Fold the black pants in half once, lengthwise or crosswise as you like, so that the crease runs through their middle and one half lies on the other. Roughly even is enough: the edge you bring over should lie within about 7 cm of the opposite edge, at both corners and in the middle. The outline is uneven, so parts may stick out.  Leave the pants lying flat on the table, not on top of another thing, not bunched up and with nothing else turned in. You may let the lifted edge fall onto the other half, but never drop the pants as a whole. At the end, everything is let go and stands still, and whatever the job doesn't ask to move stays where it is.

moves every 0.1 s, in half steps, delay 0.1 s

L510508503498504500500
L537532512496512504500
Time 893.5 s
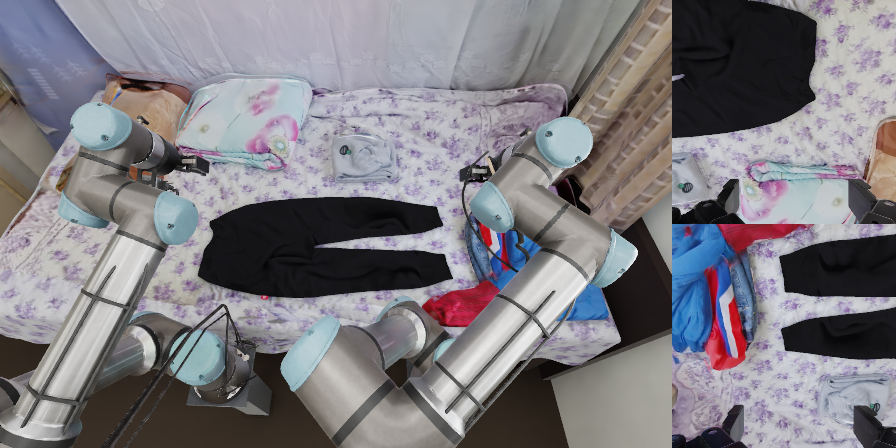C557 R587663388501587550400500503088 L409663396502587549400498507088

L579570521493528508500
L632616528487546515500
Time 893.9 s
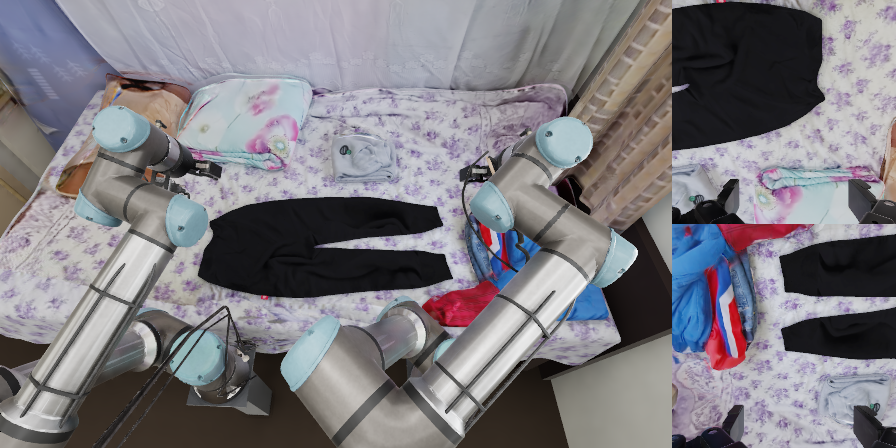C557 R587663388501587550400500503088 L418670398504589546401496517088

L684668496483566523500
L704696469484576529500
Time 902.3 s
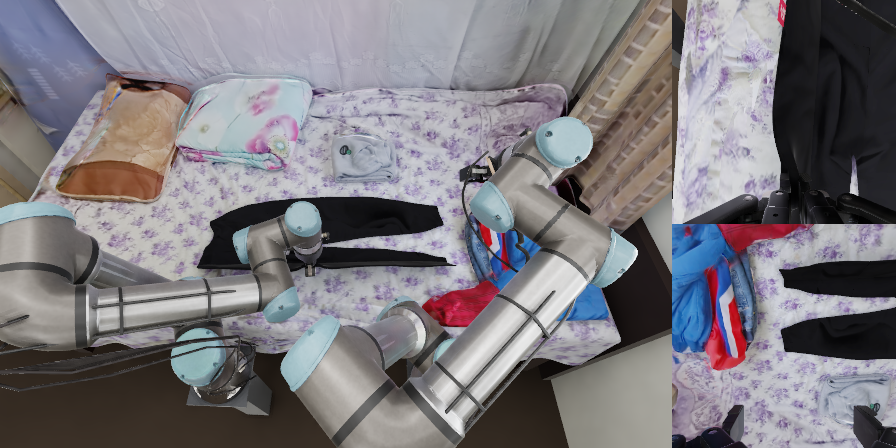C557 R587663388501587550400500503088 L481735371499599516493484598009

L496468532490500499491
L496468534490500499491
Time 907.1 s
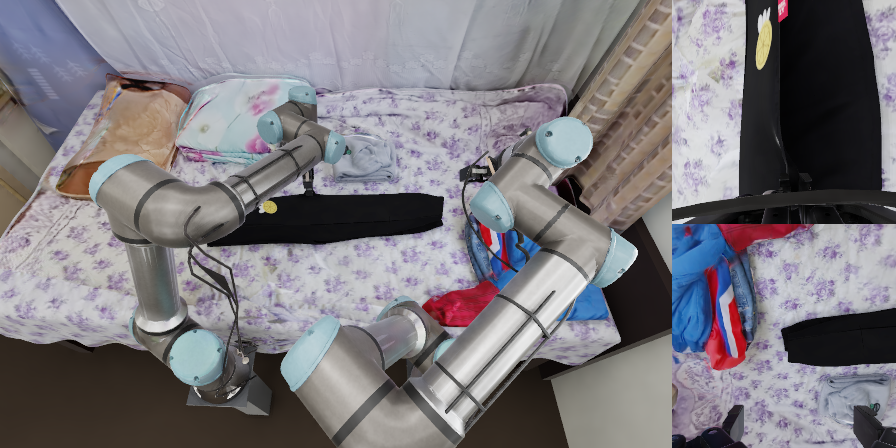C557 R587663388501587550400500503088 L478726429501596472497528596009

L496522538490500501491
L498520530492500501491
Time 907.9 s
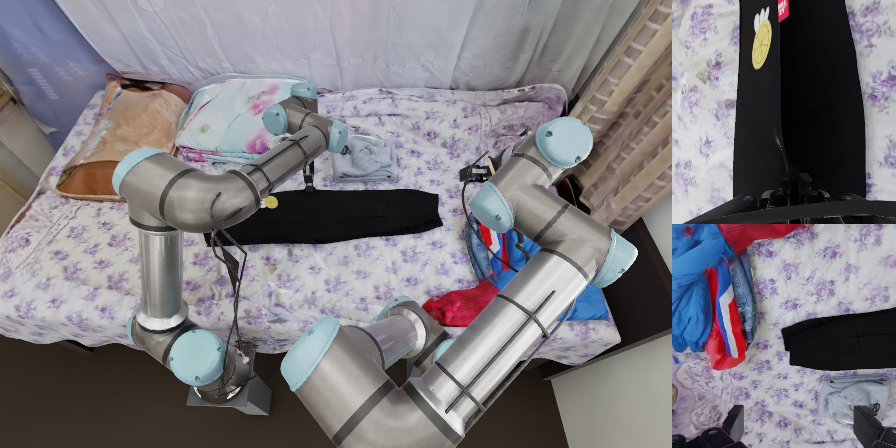C557 R587663388501587550400500503088 L478731437501594465497535594009

L498530526490500499491
L498532528490500499491
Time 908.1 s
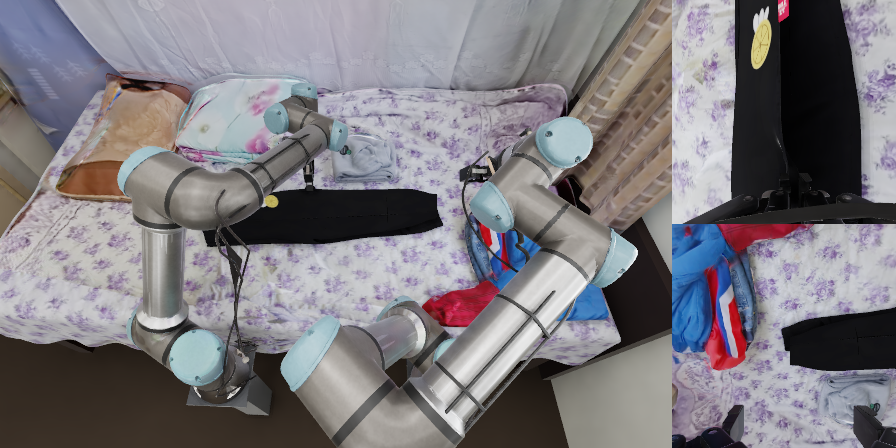C557 R587663388501587550400500503088 L478733439501593464497536593009

L498534530490500499491
L498528526492500501491
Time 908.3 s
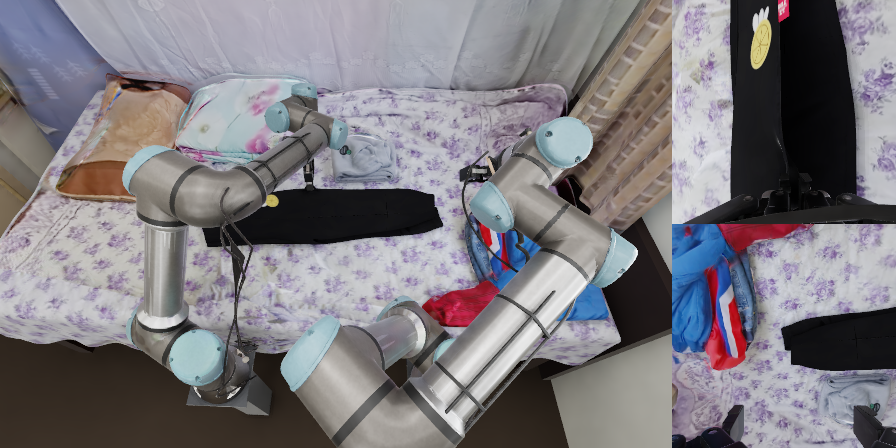C557 R587663388501587550400500503088 L477734441501593462497538593009

L498530524492500501491
L497534522490500501491
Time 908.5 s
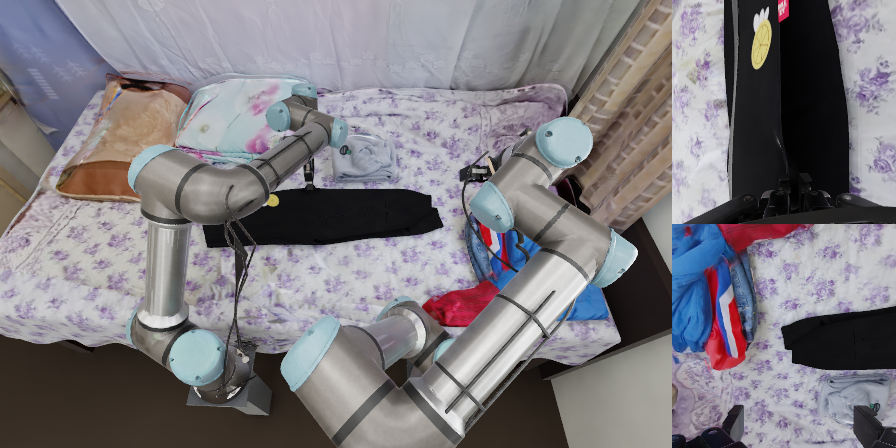C557 R587663388501587550400500503088 L477736442501592461498539592009

L497538522490500501491
L497542522490500501491
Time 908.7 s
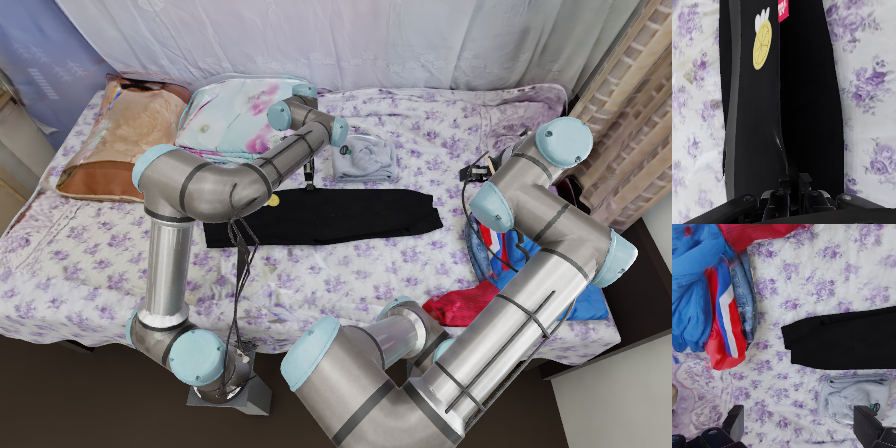C557 R587663388501587550400500503088 L477738444501591459498541591009

L499536518490500501491
L499536518490500501491
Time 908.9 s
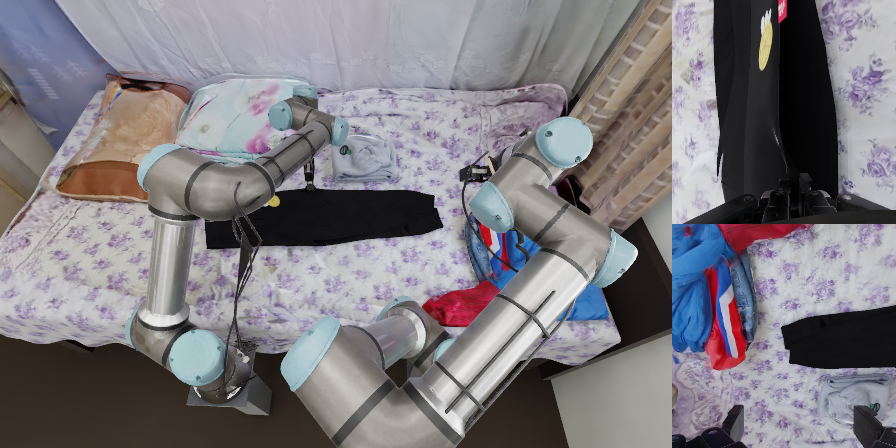C557 R587663388501587550400500503088 L477740445501590457498543590009

L499538518490502501491
L499540520490502501491
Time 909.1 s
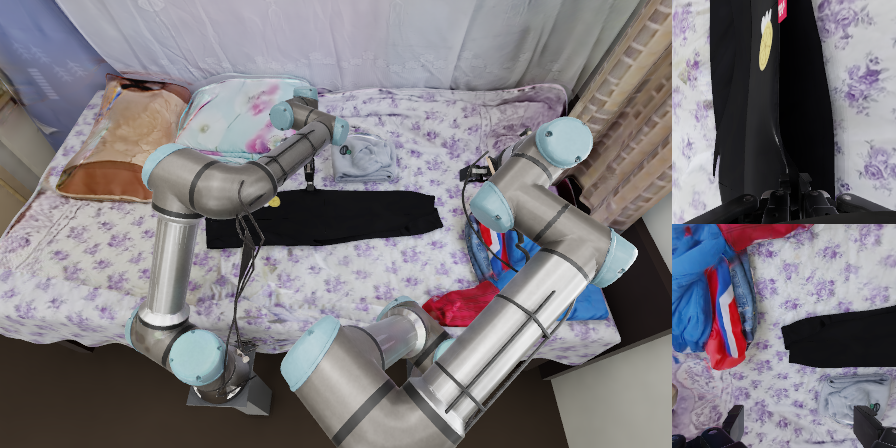C557 R587663388501587550400500503088 L477742447501590456498544590009

L497542520490502501491
L497536518492500501491
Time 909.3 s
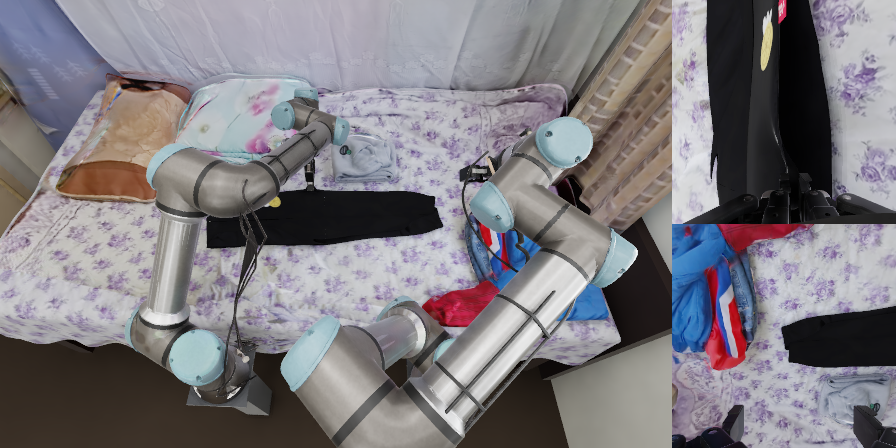C557 R587663388501587550400500503088 L477745448501589454498546589009

L499536514492500499491
L499536512492500499491
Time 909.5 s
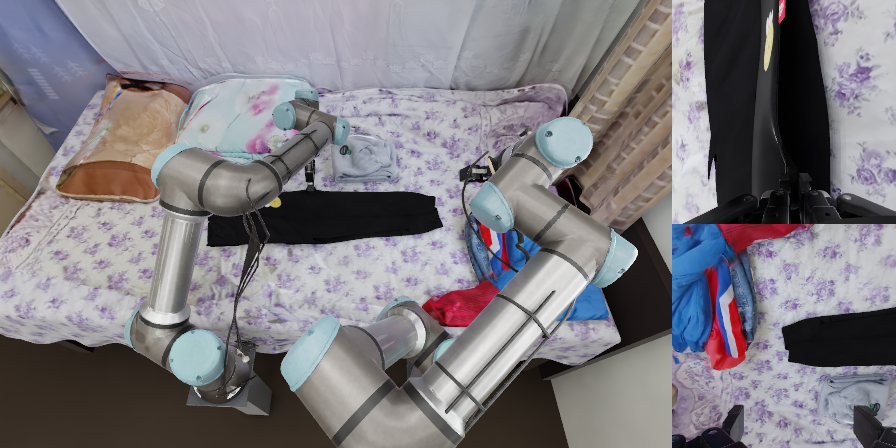C557 R587663388501587550400500503088 L477747449501588453498547588009

L499528508494500500527
L498520504496500500527
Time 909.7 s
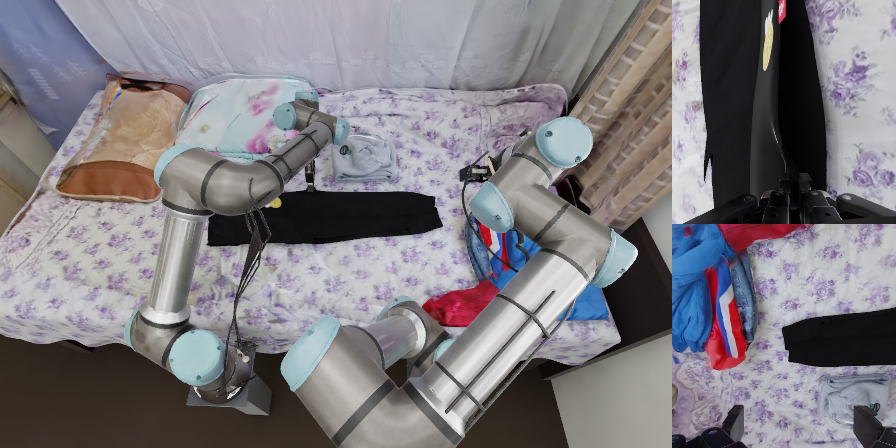C557 R587663388501587550400500503088 L477749450501587451498549587009

L500514502496500500527
L500508500498500500527
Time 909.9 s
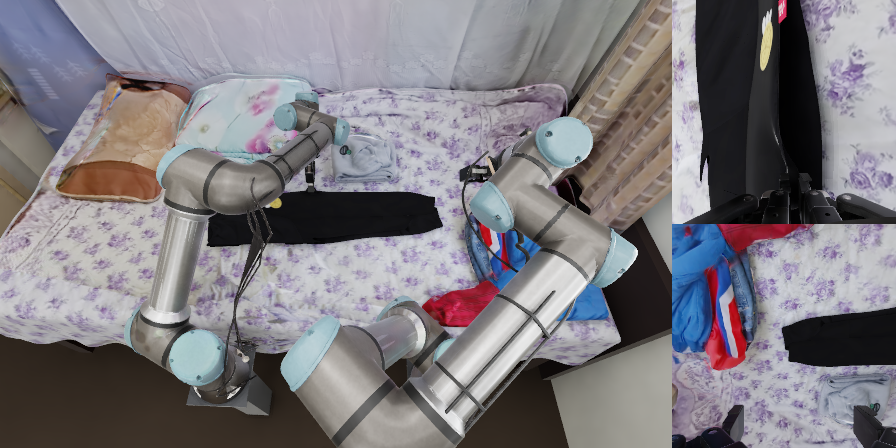C557 R587663388501587550400500503088 L477750451501587451498549587012

L500506498498500500522
L500504498498500500507
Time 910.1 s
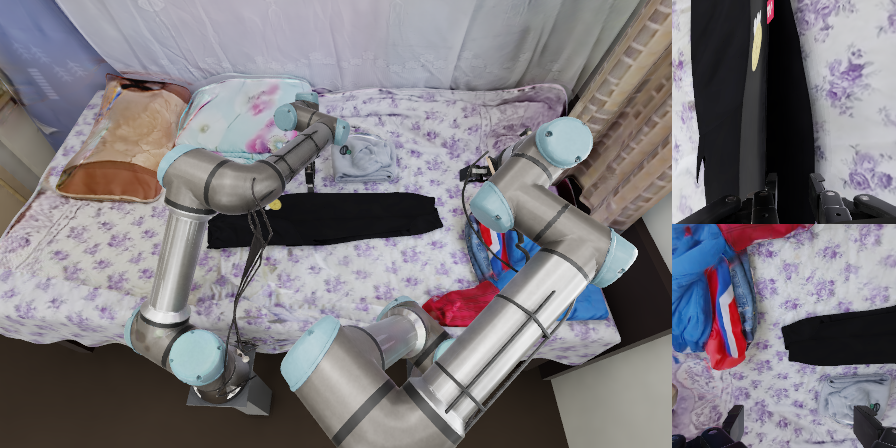C557 R587663388501587550400500503088 L477751451501587450498550587033

hold
hold
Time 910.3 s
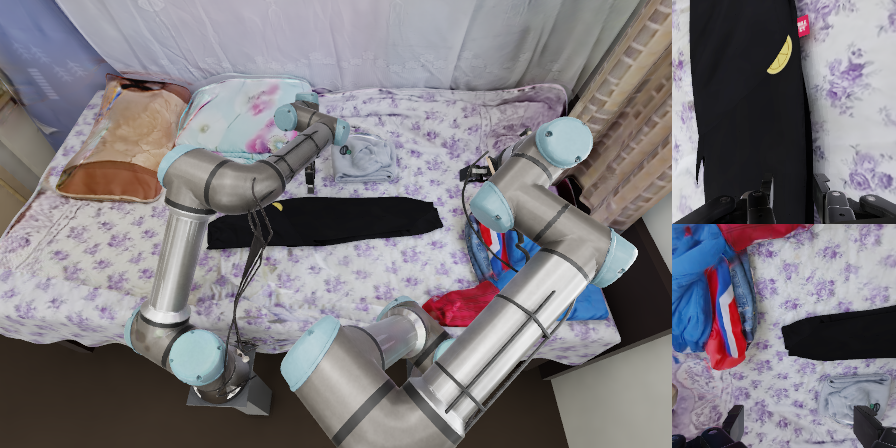C557 R587663388501587550400500503088 L477751451501587450498550587036

hold
hold
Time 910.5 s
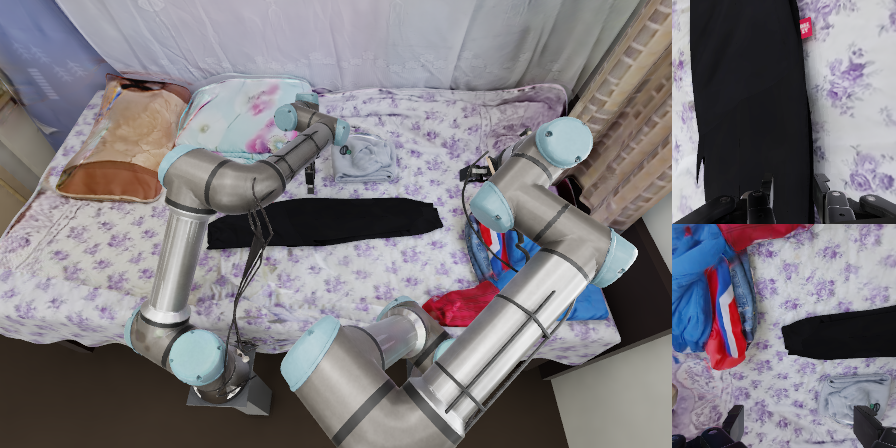C557 R587663388501587550400500503088 L477751451501586450498550586036

hold
hold
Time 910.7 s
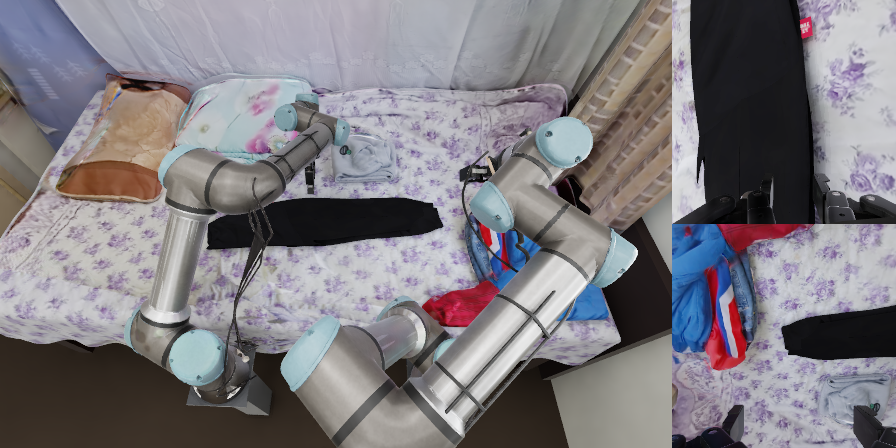C557 R587663388501587550400500503088 L477751450501586450498550586036

hold
L500488506500500500520
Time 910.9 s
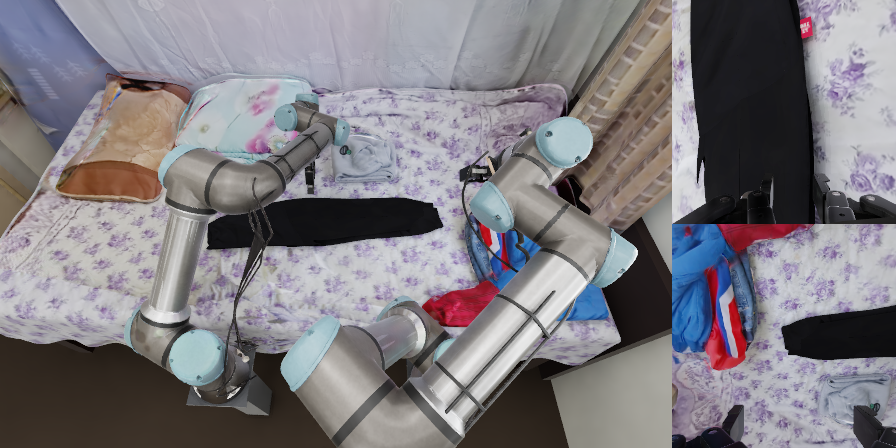C557 R587663388501587550400500503088 L477751450501586450498550586036

L499478512500500500520
L499468518500500500520
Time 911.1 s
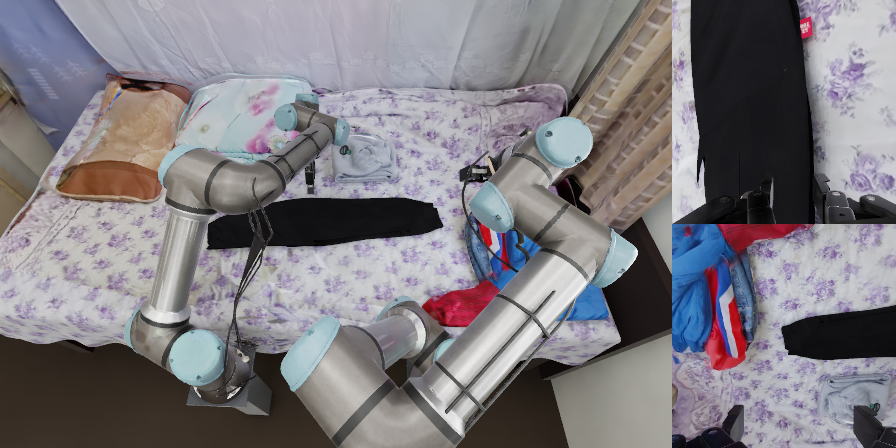C557 R587663388501587550400500503088 L477751451501586450498550586036

L499462522500500500520
L500460524500500500511
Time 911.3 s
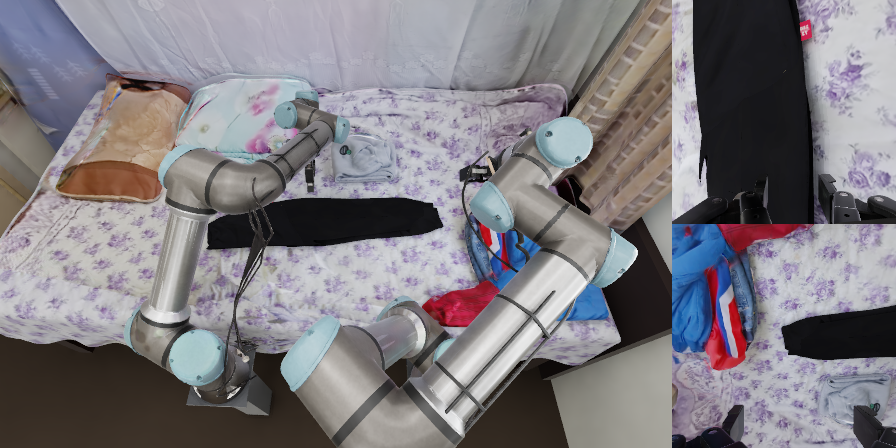C557 R587663388501587550400500503088 L477749452501586450498550586051

L500458524
L499468518
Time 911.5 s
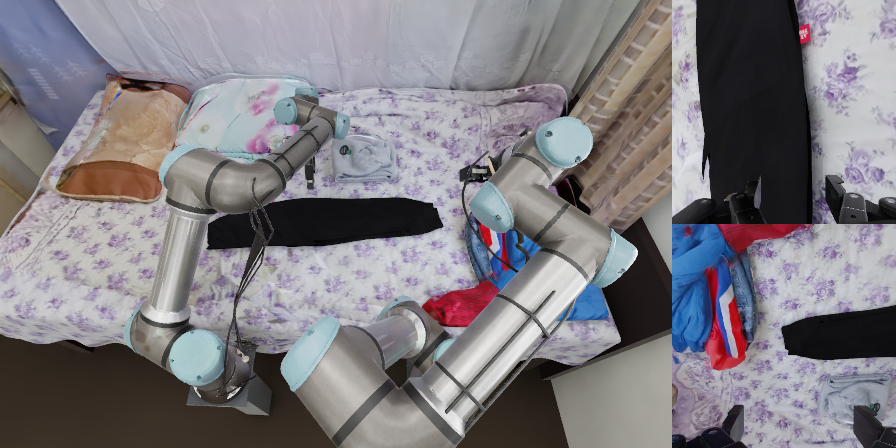C557 R587663388501587550400500503088 L477746453501586450498550586056

L499468516500500500532
L499466512500500500532
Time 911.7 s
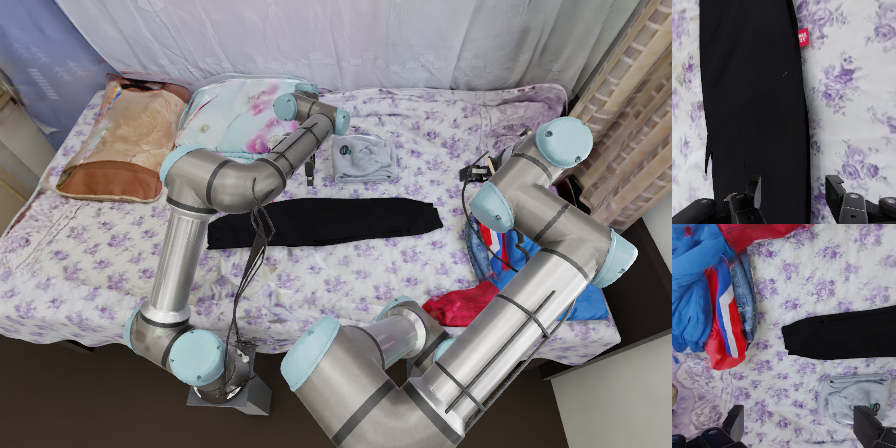C557 R587663388501587550400500503088 L477744454501586450498550586056

L499460512500500500532
L499456510500500500532
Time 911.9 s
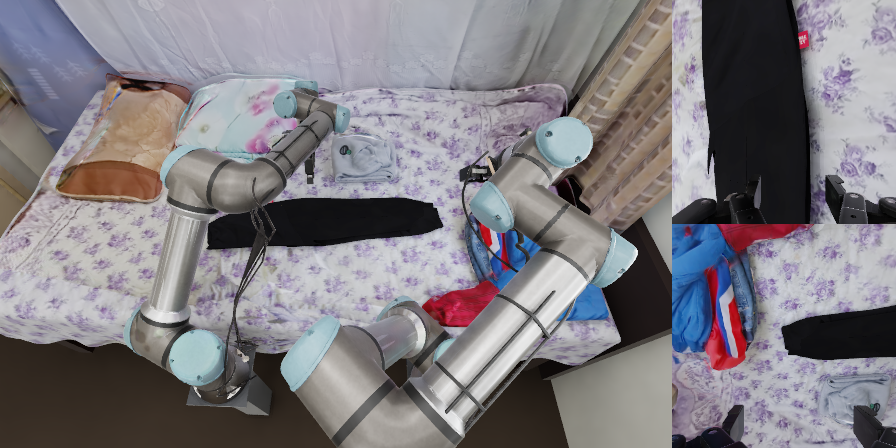C557 R587663388501587550400500503088 L477742455501586450498550586060

L499454510500500502523
L499452510500500502508
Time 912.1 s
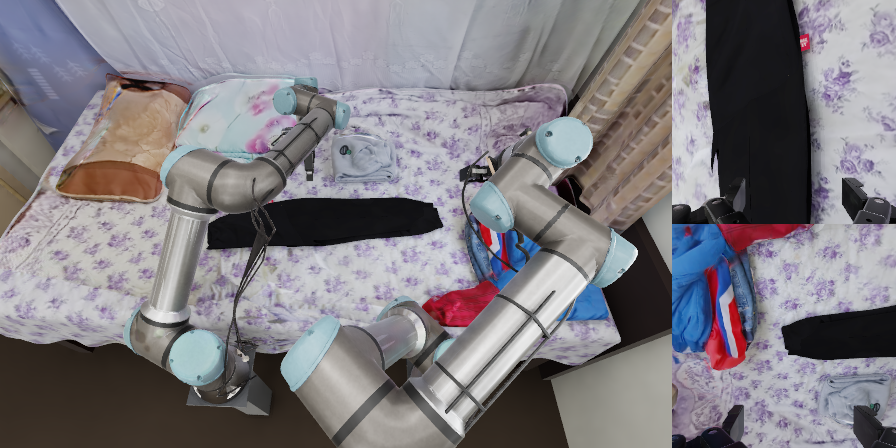C557 R587663388501587550400500503088 L477739456502586450498551586084

L499452510
L499452510
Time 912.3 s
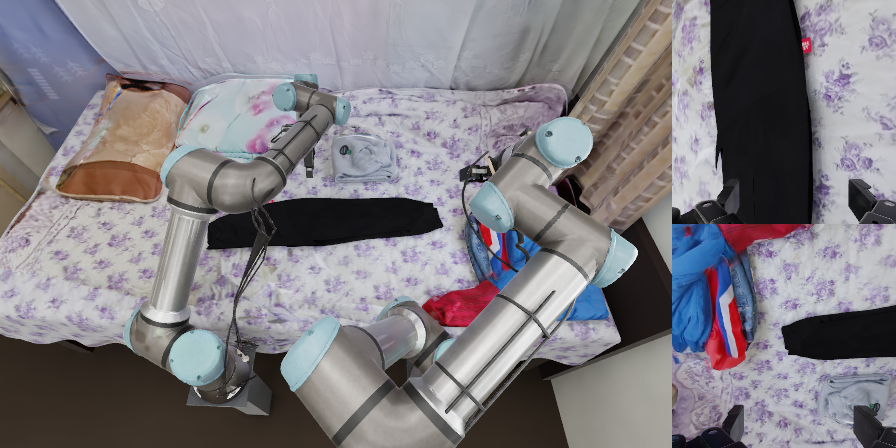C557 R587663388501587550400500503088 L477737456501586450498550586088

L499464508
L498476506
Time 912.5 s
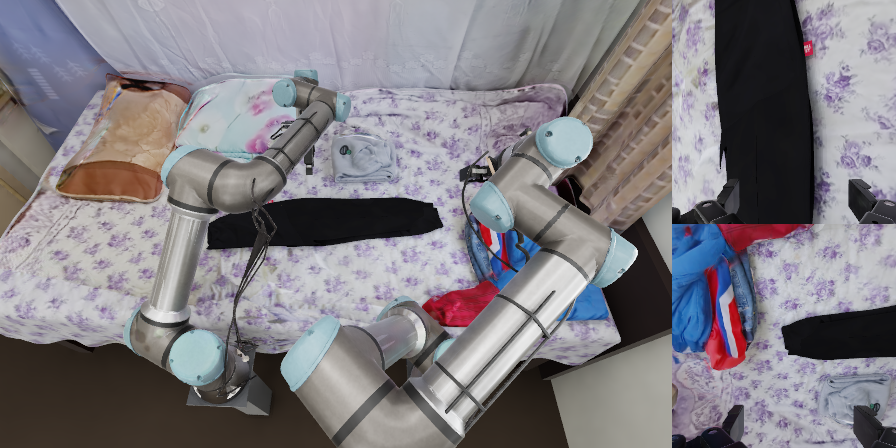C557 R587663388501587550400500503088 L477734457501586450498550586088

L498486504
L498494502
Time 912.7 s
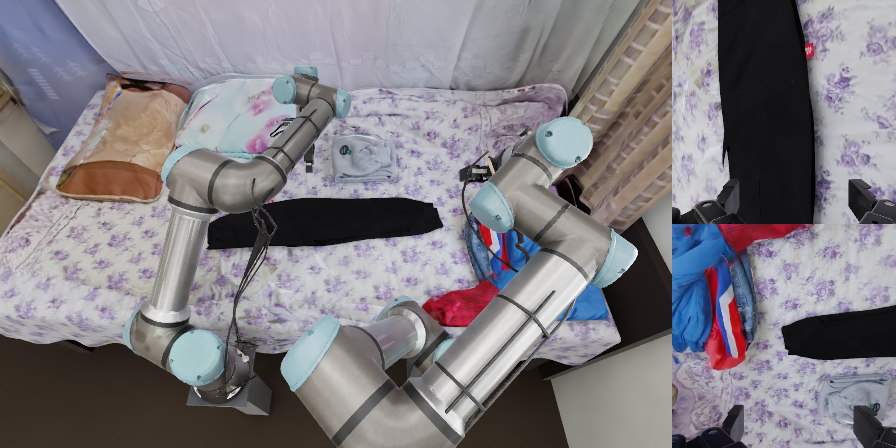C557 R587663388501587550400500503088 L477732457501586450498550586088

hold
hold
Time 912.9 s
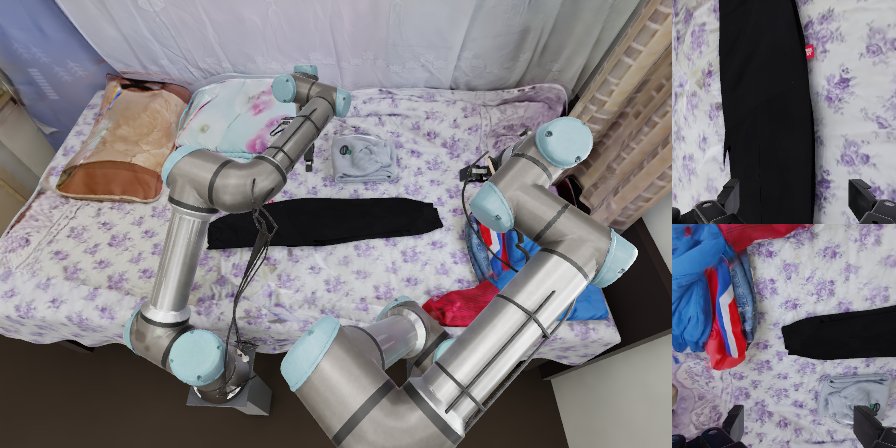C557 R587663388501587550400500503088 L477731458501586450498550586088

hold
hold
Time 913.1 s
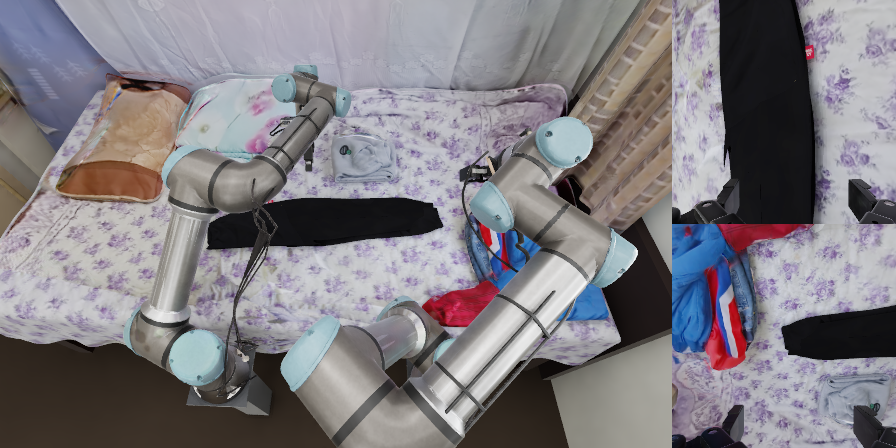C557 R587663388501587550400500503088 L477731458501586450498550586088

hold
hold
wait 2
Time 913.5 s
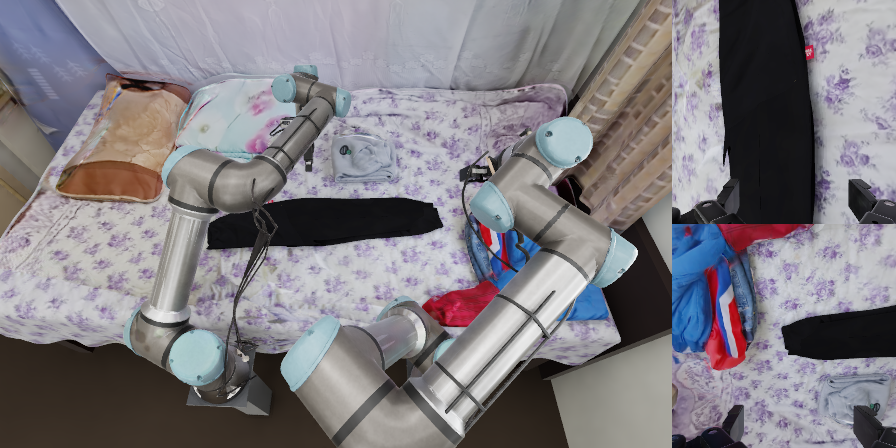C557 R587663388501587550400500503088 L477731458501586450498550586088

hold
hold
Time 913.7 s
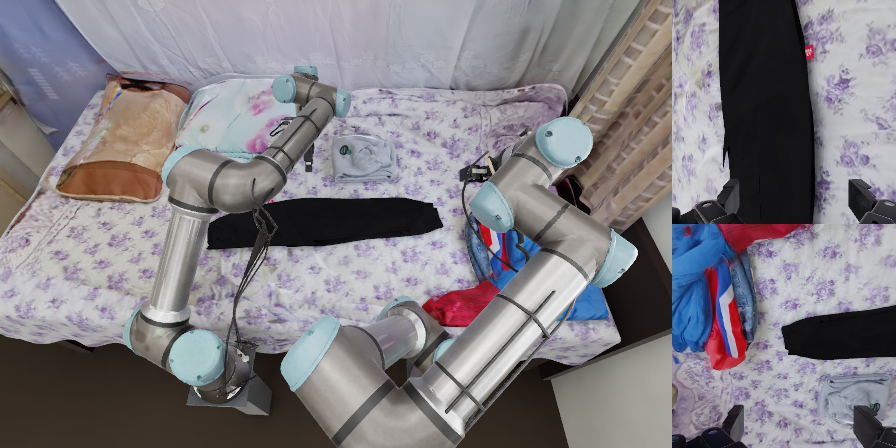C557 R587663388501587550400500503088 L477732458501586450498550586088

hold
hold
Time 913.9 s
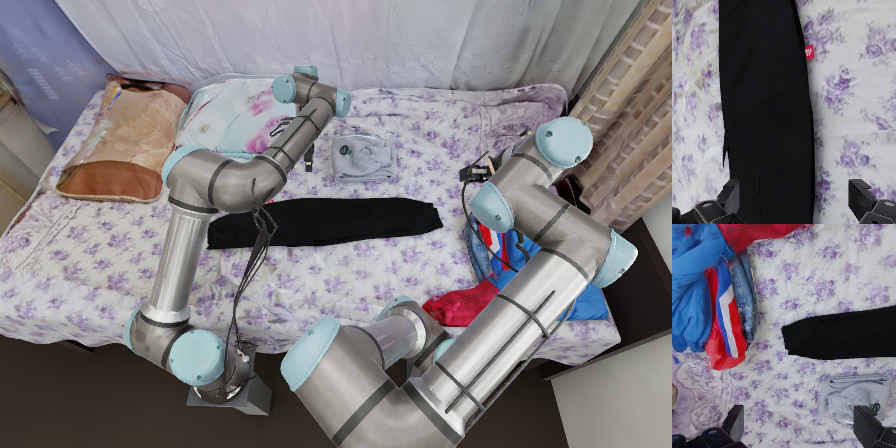C557 R587663388501587550400500503088 L477732458501586449498551586088

hold
hold
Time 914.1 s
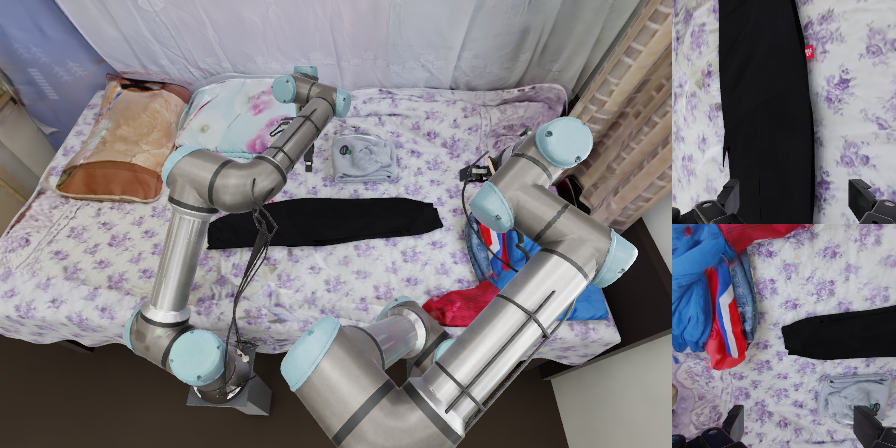C557 R587663388501587550400500503088 L477732458501586449498551586088

done
